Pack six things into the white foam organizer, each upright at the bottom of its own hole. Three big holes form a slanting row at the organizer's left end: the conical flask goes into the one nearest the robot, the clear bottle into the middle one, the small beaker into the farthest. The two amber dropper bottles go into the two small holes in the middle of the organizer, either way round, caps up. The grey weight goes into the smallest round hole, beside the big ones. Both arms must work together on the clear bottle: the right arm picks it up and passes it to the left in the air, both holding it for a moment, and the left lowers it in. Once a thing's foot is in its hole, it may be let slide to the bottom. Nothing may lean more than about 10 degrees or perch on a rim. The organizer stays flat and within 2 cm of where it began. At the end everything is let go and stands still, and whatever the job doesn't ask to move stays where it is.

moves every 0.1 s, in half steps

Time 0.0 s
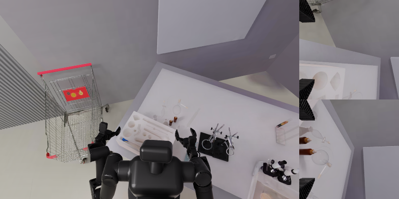C558 R565802374487529595599502513106e579775229 L425800381522557579596502472106e426790260

R518508500492502499466
R538518500484506498466
R555520504475512497471e546514531
R561526505467516496486e550528553
R561524507461516494500
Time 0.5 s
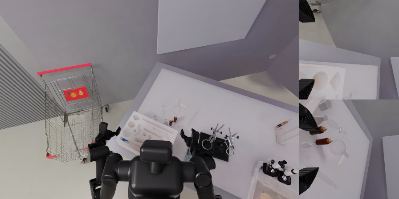C558 R576811373496552585600503503073e585779237 L425800381522557579596502472106e426790260

R561520509459520496500
R564514513462522498500
R562514517462522500500e522552669
R562524515460522504500e580510644
R578546500448526504500e624476621
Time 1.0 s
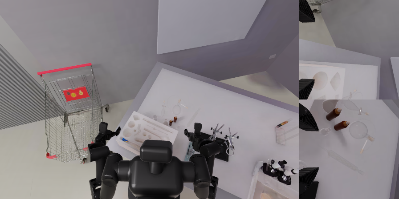C558 R585818374507575565599502488073e586792265 L425800381522557579596502472106e426790260

R587560490442528506500e640454601
R595570484439528509500e646438587
R588572474445524508500e621438561
R570564474458518505500e586448535
R529534489482508500500
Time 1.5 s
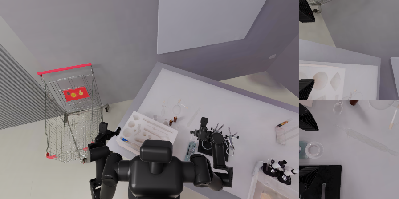C558 R599831371510593535596500472073e608782278 L425800381522557579596502472106e426790260

R502510496
hold
hold
hold
R503524506502500496489
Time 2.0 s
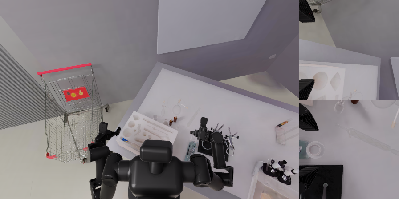C558 R600833371511593535596499472072e608782278 L425800381522557579596502472106e426790260

R503548510503498492489
R497562508501498494492e497502488
R497564508501498494500e509494487
R502566500501498492500
R496566496501498494500
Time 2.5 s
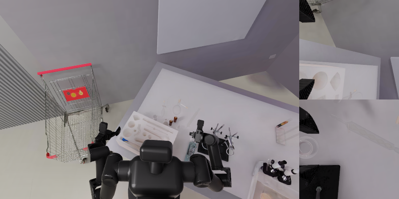C558 R601846374517591538596493473063e606784276 L425800381522557579596502472106e426790260

R493562489 Le487494495
R490558483498500498500 Le485492494
R492550481 L494500499
R490544479
R495526487500500500480
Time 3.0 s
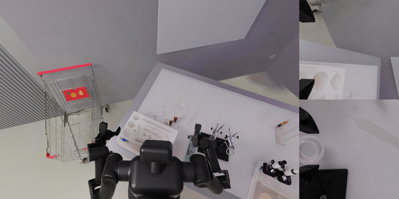C558 R600859371519591538596491473060e604784272 L425800381522557579596502472106e424789259

R495512492500500500480
R498502498500500500485
R498500498500500500491
R498500498500498500491
R498502498500498500491
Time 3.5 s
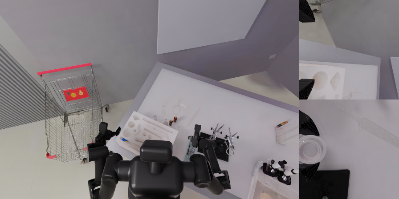C558 R600860371519591538596491473053e605784272 L425800381522557579596502472106e424789259

R492486503500490500490
R487470507498482500490
R476444521500470500490 L519498504500508500460
R469428530502460502490 L537496508500516500460
R460418539504452502490 L570494515500530498460e454486517
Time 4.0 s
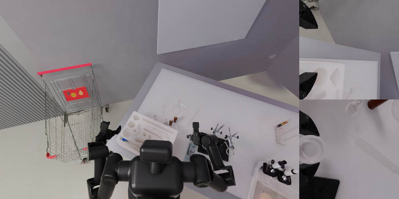C558 R593850373507591540600493498053e612779278 L431799382528557577593502464078e420788261

R454416541504448500490 L593494520502540498460e443482530
R443420546502448502490e561434576 L603492521502546500476
R439426549500448504490e553426585 L615494520500550498486
R435434549500448504490 L615490524500552498495
R429438550500450504490 L615492524500552498500
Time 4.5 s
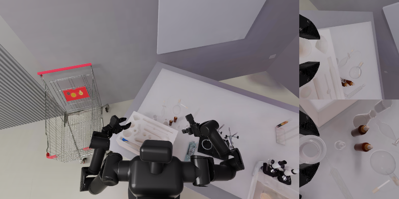C558 R576832383484591537590498544053e623765296 L457797387559556559570501429046e407783275

R419438547500448504490 L615490524502552498500
R417436547500448502490e502436594 L615490522500552496500
R410436540500448500490e494434593 L615492520500550498500
R411438536502448500490 L615490522500550498500
R400450527504448500490 L617490519500552498500
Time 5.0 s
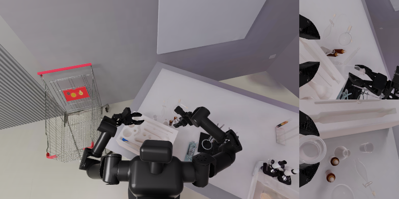C558 R553818392466591524560501580053e620752319 L486795392580554526531500405046e404778302

R393464518504448498490 L613490522502552500500
R389478512502446500490 L604490517500546500500
R389486512502448500490 L592492514500540500500
R402494509500454498490 L568494511500528500500
R410496506500458498490 L547496507500520500500
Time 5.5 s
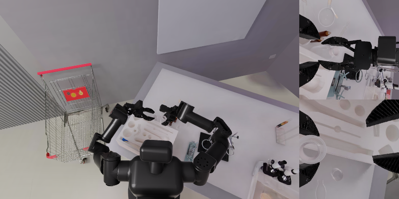C558 R525814394459591507518501598053e609745336 L508793396585553497497500400046e414774324

R439498509502470498490 L525498503500510500500
R458498505502480500490 L510500501
R482498504502490500490
R494498503 L502502498
R500498504 L504502498
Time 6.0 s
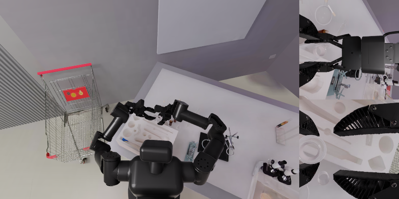C558 R517814395458591502505500600053e603743341 L509792396585553495494500400046e416774326

hold
hold
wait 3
L512510497
L521518494
L529524491
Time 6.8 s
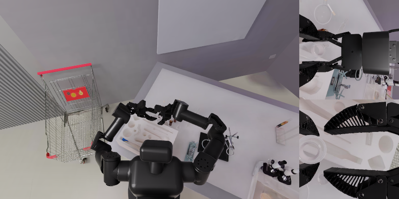C558 R517814395458591502505500600053e603743341 L513794395584553495494500400046e417775326

L532526495
L530522495
L526518495
L514510496500500500475
L504504498500500500475
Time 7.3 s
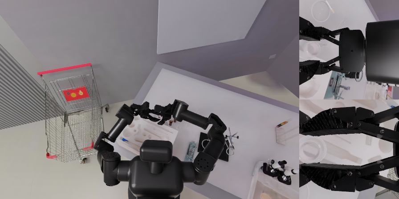C558 R517814395458591502505500600053e603743341 L518798395584553495494500400036e421777326

L500502500500500500481
L500502496500502498490
L500502496500502498490
L500500496498500500490
hold
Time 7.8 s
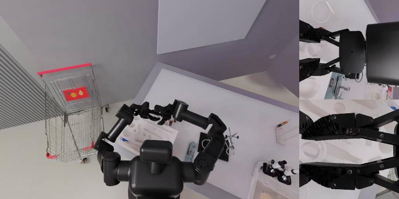C558 R517814394458591502505500600052e603743341 L518799395585553496495500400031e421777326

hold
hold
hold
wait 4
R502498502500502500514
R502498502500502500514
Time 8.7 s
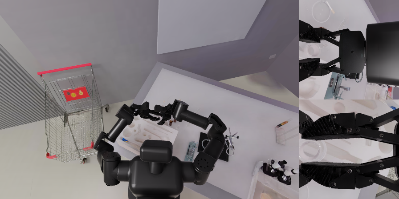C558 R517814395458591502506500600057e603743341 L518798395584553495495500400031e421777326

R500500502500500500511
R500502498498500500505
R502504496
R502504496
R500502496
hold
R526504497 L474496503
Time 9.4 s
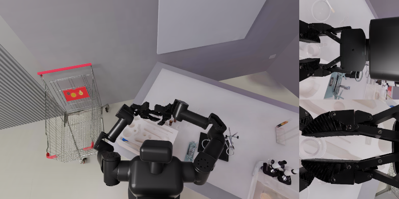C558 R518814395458591502506500600065e604742340 L518799394584553495494499400031e420777325

R552506496500502498500 L450492503
R591514504500508500478 L410486508502492500490
R609516506500510502478 L388482506502486498490
R624524527501514506484 L374484504500478500490
R617528542501516510494 L371486500500474500490
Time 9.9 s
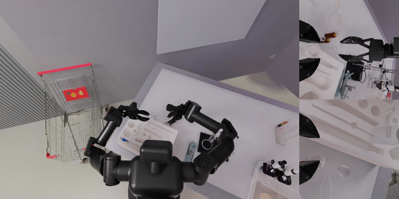C558 R541817399455589506513500599045e616742330 L493796394585553504504500400031e406774315

R602544567502524518500 L369490498502472500490
R582554586505526524500 L367496496500470500490
R563568578507526527500 L377508495500474500490
R549578563507524527500e475568491 L383518497500478500490
R530570535504518522500e473560493 L415526497500484500490
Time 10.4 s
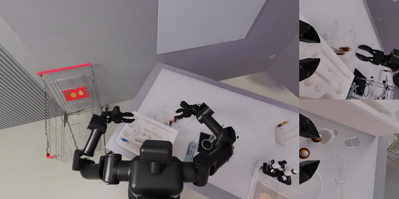C558 R558831417439577521532499595045e616751325 L463797393582552521525500403031e394772297

R516552518502514516500 L440530501500490502490
R505524510501506508500 L472518499
R502508504 L486504502
L496496502
L496496502
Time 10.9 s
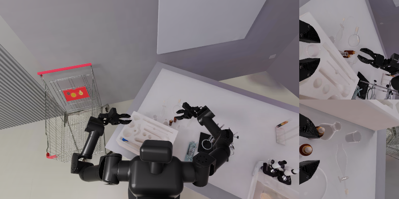C558 R560836419437573524536501593045e614756325 L458801393581553524528500404031e393771293

L496496502
L496496502
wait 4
R498522500 L500524502
R498546502 L498548502
R500566498 L502572498
